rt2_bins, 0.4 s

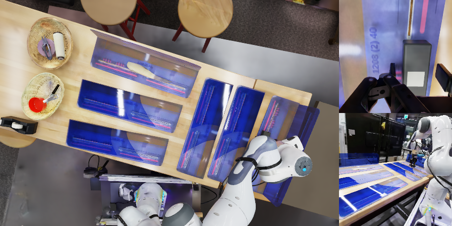R 342 -573 20, 0 0 -100, 30 95 0, 61. Camera 650 -110 1101, -16 0 -99, 0 -100 0

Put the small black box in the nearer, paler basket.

0 128 127 128 128 128 128 79
